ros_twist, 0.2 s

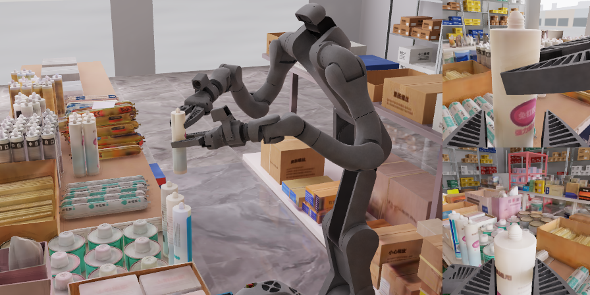R 538 65 285, 67 69 -26, 72 -70 -1, 46. L 538 73 223, 74 -62 -26, -64 -77 0, 70. Base. Camera 916 1751 825, -28 -90 -34, -95 30 0

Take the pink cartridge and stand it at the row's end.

right_twist: {linear: {x: -0.002, y: 0.000, z: 0.004}, angular: {x: -0.01, y: -0.02, z: 0.02}}
right_gripper: {position: 0.034}
left_twist: {linear: {x: 0.000, y: 0.000, z: 0.000}, angular: {x: 0.00, y: 0.00, z: 0.00}}
left_gripper: {position: 0.071}
cmd_vel: {linear: {x: 0.000, y: 0.000}, angular: {z: 0.00}}
